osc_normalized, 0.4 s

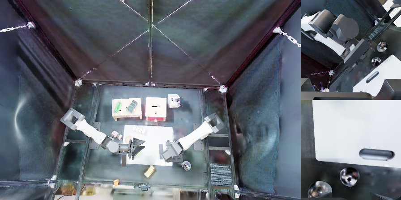R -123 -227 64, 0 -1 -100, 100 7 0, 74. L -87 16 169, 0 -100 -8, -63 6 -77, 42. Camera -277 -31 1345, 39 1 -92, 2 -100 0

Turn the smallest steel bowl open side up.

[0.000, 0.000, 0.000, 0.000, 0.000, 0.000, -1.00, 0.003, 0.001, 0.004, 0.000, -0.008, 0.002, -0.13]
